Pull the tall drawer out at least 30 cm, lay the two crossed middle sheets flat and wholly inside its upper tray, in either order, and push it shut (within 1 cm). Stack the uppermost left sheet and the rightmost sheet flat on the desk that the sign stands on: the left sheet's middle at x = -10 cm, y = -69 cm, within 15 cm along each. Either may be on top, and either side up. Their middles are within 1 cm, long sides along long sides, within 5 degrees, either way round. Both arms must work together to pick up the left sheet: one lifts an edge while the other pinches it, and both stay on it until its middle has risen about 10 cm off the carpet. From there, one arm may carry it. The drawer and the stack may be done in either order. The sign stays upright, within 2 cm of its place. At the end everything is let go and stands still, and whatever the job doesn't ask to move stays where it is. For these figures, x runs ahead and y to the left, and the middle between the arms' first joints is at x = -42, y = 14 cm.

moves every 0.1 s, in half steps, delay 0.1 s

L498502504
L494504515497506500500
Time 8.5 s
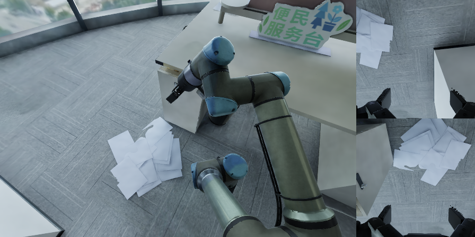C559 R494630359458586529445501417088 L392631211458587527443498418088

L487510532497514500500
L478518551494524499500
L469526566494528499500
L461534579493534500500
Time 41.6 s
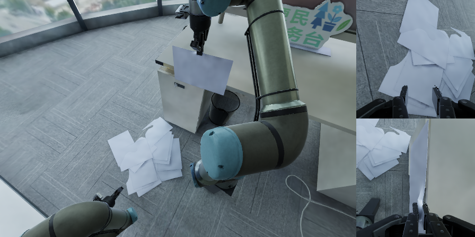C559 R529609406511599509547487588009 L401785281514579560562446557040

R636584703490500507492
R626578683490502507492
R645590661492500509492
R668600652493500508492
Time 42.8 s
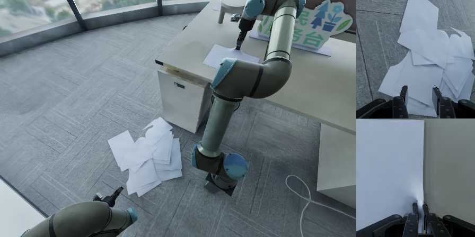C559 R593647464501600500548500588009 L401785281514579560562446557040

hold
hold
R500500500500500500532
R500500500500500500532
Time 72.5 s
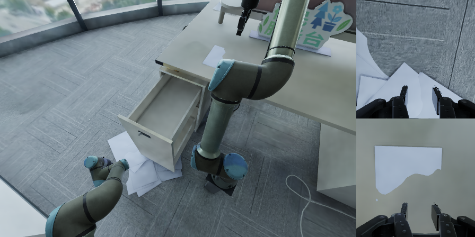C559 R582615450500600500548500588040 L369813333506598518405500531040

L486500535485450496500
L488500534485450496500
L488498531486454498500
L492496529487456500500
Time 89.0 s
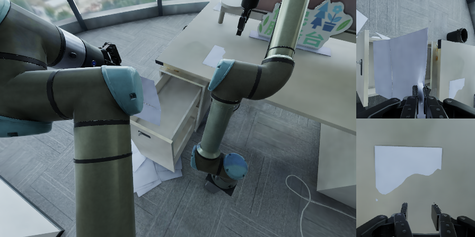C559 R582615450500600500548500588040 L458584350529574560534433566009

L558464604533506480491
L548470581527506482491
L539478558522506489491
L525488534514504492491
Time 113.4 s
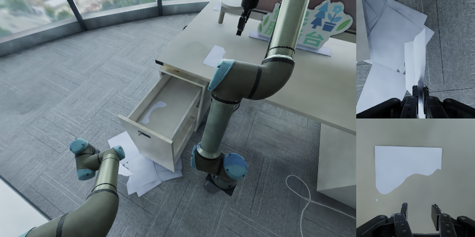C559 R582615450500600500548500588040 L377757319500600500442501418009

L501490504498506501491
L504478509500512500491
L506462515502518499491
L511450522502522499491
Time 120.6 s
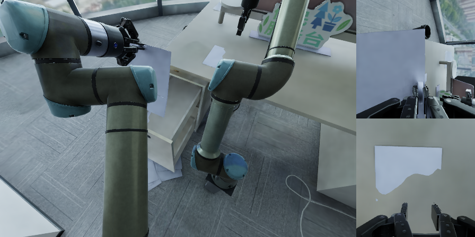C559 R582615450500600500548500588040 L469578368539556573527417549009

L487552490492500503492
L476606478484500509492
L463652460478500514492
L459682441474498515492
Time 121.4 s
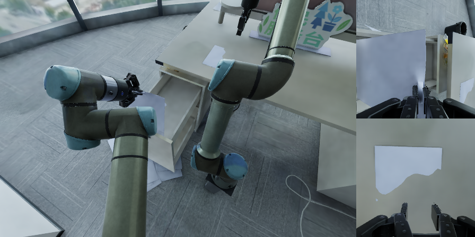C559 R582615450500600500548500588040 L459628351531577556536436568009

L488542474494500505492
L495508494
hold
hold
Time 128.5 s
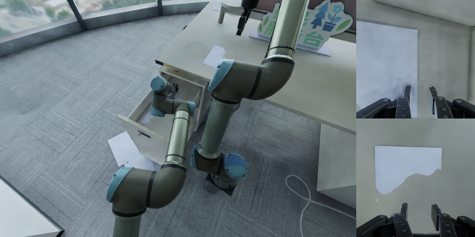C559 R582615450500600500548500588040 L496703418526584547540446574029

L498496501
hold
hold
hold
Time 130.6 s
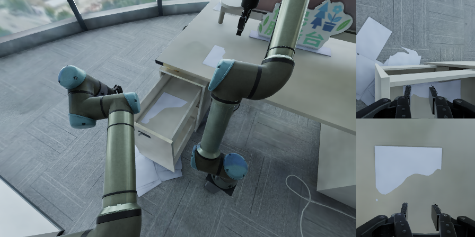C559 R582615450500600500548500588040 L425658366514591538545460580029

L376406283489500506500
L403418273491500504500
L421430244490500503500
L429436268492500503500
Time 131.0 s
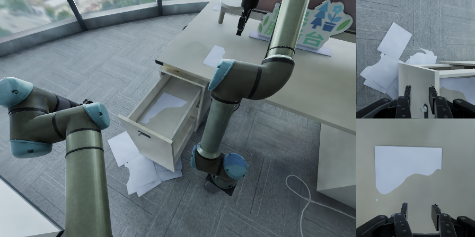C559 R582615450500600500548500588040 L402640319511594531546468583029

L462448279493502500500
L480462270492502499500
L483466290492500499500
L502476316494500499500
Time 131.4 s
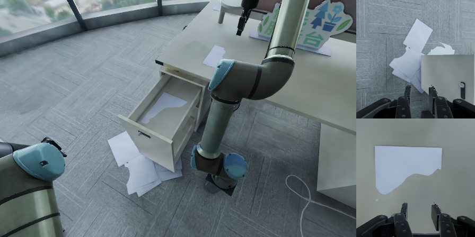C559 R582615450500600500548500588040 L396632277511596526546472584029

L515488326494500499500
L524486288493500498500
L528492347
L521500407
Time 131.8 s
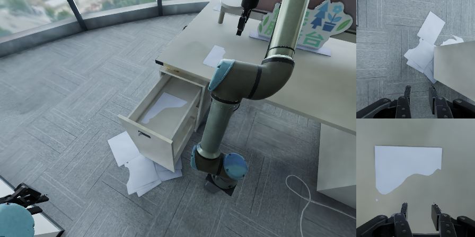C559 R582615450500600500548500588040 L399630248512597523546474585029

L512502459
L503502490
hold
hold
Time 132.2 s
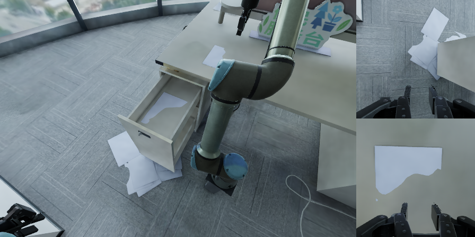C559 R582615450500600500548500588040 L400630242512597523546474585029

hold
R493502500
R472506499498494497500
R436510495496488495500
R399514488494482492500
R369520478493476490500
R340524467490472487500
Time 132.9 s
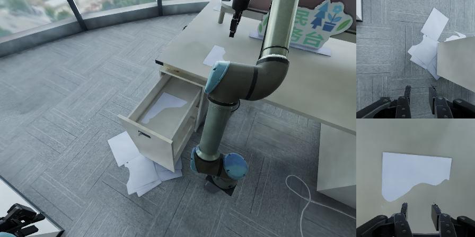C559 R567618449504600497539501592040 L401630242512597523546474585029

R320528452491466484500
R304530434491462482500
R294534414493456478500
R289534395495454476500
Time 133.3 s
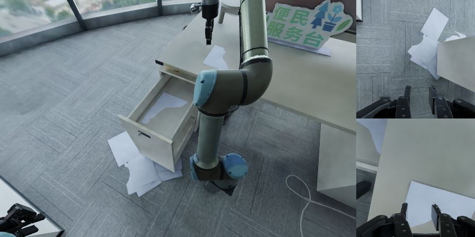C559 R533624438516598493517504598040 L401630242512597523546474585029

R289536375496452475500
R299536355498450474500
R311538337501446472500
R326538323507444472500
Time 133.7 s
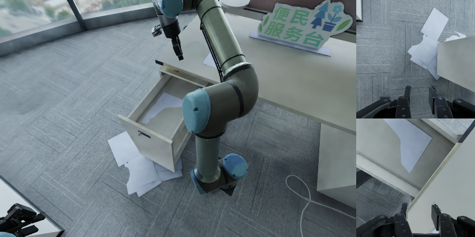C559 R496631414534594499487506599040 L401630242512597523546474585029

R342536311510444473500
R364534305511444474500
R387534302512444476500
R408532304514444479500
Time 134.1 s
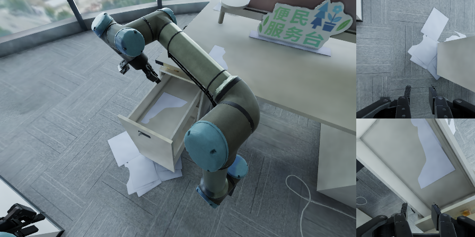C559 R470638379546587519454505589040 L401630242512597523546474585029

R428530309517446482500
R446526321518450484500
R461524334518454487500
R475522349517456490500
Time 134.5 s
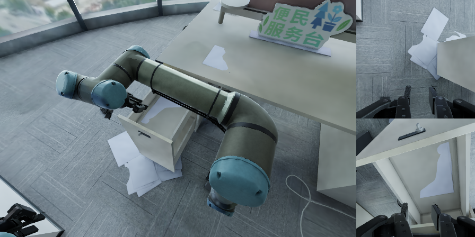C559 R459643346545578543428503570040 L401630242512597523546474585029

R485520369516460491500
R495516389514466495500
R497512412512474496500
R502508436509480498500
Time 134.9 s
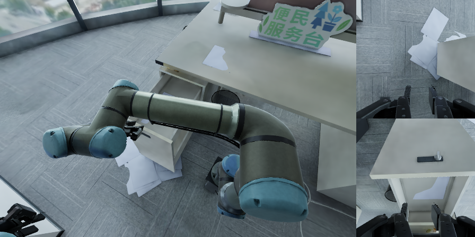C559 R457646325537572559415501552040 L401630242512597523546474585029

R500504460506488498500
R502500483502494499500
R499500496
hold
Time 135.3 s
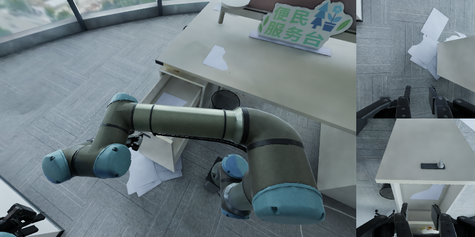C559 R457647320534571562412501548040 L401630242512597523546474585029

hold
hold
R498516504
R496558515
R502614529
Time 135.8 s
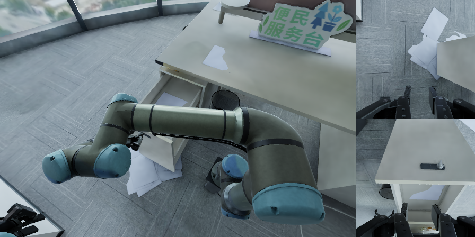C559 R457650321534571562412500548040 L401630242512597523546474585029

R512652539
R524662539
R531640532
R526598521
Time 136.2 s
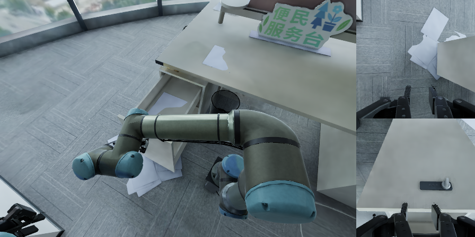C559 R460677327534571562412500548040 L401630242512597523546474585029

R514544509
R504512505
R501500502
hold
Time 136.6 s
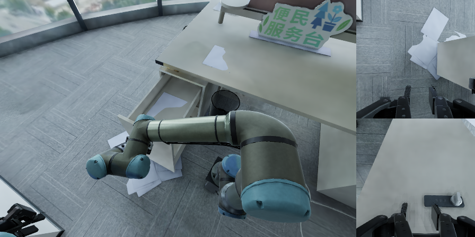C559 R462682328534571562412500548040 L401630242512597523546474585029

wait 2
R507500510
R513500520
R516500528
R514500529
R516500531
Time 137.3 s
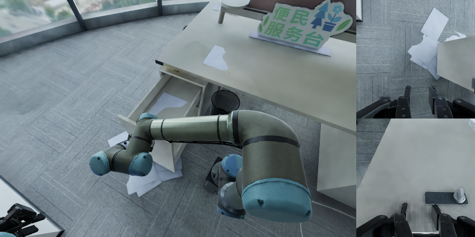C559 R464683332534571562412501547040 L401630242512597523546474585029

R518498531
R517498530
R515498526
R514498529
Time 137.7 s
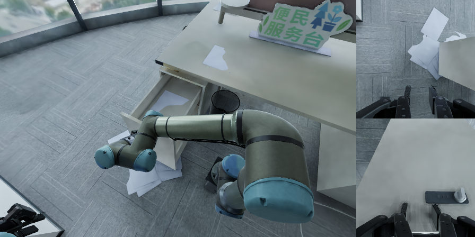C559 R467683338534571562412501548040 L401630242512597523546474585029

R516498528
R517498530
R517498530
R516498531
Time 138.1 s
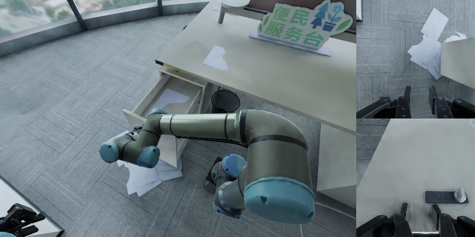C559 R469683343534571562412501548040 L401630242512597523546474585029

R516498531
R516498531
R516500528
R516500528
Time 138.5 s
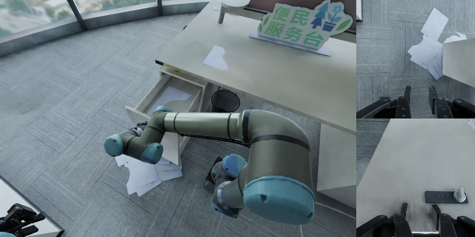C559 R472683348534571562412501548040 L401630242512597523546474585029

R516500528
R517498530
R517498530
R517498530
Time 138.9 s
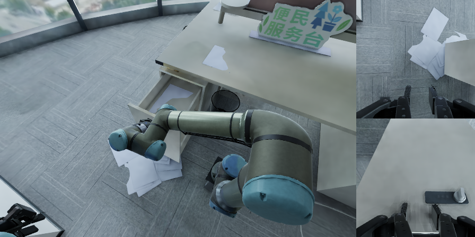C559 R475683353534571562412501548040 L401630242512597523546474585029

R518498531
R517498530
R516498528
R514498529
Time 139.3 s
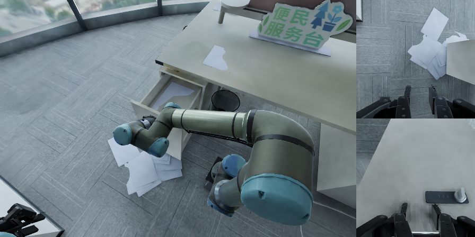C559 R478683358534571562412501548040 L401630242512597523546474585029

R514498529
R516498531
R517498530
R517500530
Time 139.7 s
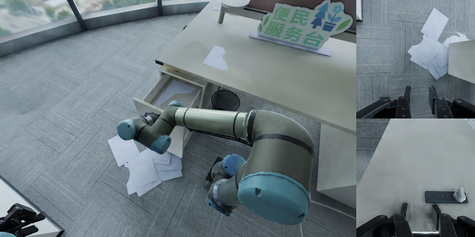C559 R481683363534571562412501547040 L401630242512597523546474585029

R517500530
R516500528
R516498528
R515498526
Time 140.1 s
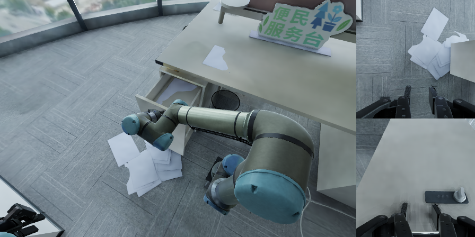C559 R483683369534571562412501548040 L401630242512597523546474585029

R516498528
R517500530
R517500530
R517500530
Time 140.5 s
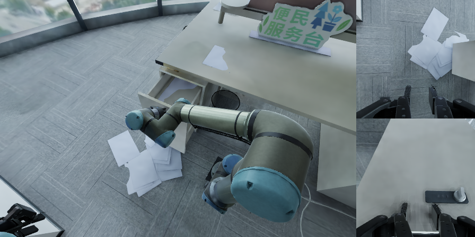C559 R486683374534571562412501548040 L401630242512597523546474585029

R516500528
R516500531
R513500528
R514500529
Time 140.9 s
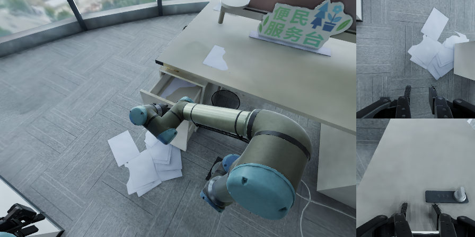C559 R489682379534571562412500548040 L401630242512597523546474585029

R515500526
R517500530
R517502530
R517502530
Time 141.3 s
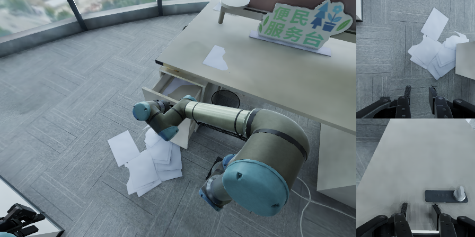C559 R492682384534571562412500548040 L401630242512597523546474585029

R517502530
R516502528
R516502528
R515502526
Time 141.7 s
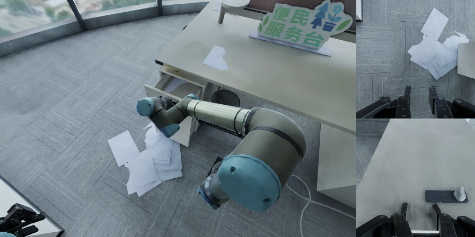C559 R495682389534571562412500548040 L401630242512597523546474585029

R514502529
R516502531
R516502531
R516500528
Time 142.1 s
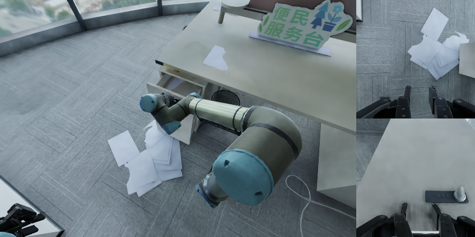C559 R498683394534571562412501548040 L401630242512597523546474585029

R516500528
R516500531
R514500529
R514500529
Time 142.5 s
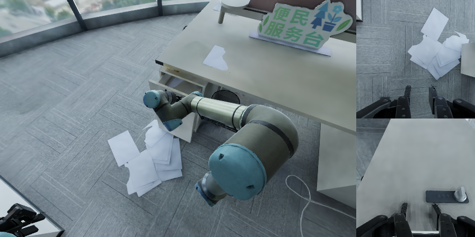C559 R500683399534571562412501548040 L401630242512597523546474585029

R514500529
R516500531
R516500531
R516500531
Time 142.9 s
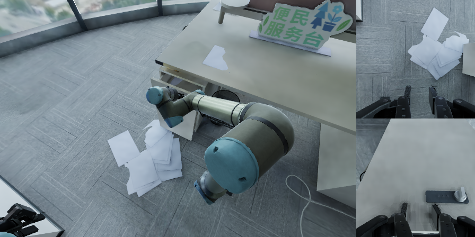C559 R503683404534571562412501548040 L401630242512597523546474585029

R516500531
R516500531
R514500529
R513500528
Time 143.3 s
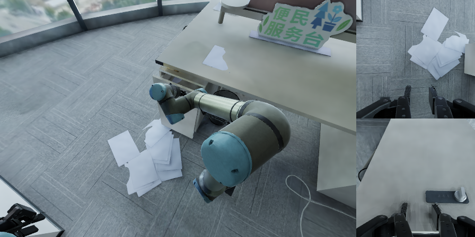C559 R506683410534571562412501548040 L401630242512597523546474585029

R511500524
R510500520
R510498520
R509498518
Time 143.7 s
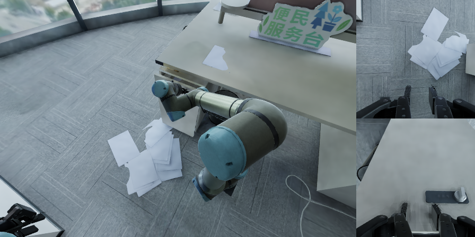C559 R508683413534571562412501547040 L401630242512597523546474585029

R508498517
R506500515
R505500514
R505500514
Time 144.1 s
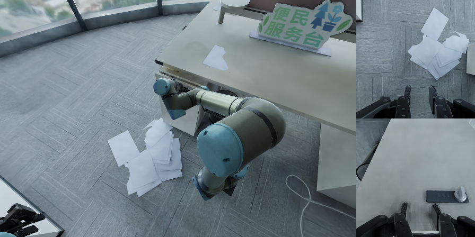C559 R509683416534571562412501548040 L401630242512597523546474585029

R504500512
R506500511
R504500509
R503500508
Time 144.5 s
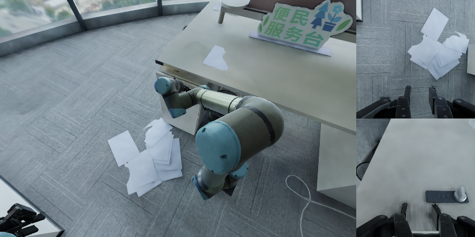C559 R510683417534571562412501548040 L401630242512597523546474585029

R503500508
R502500509
R503500508
R502500506
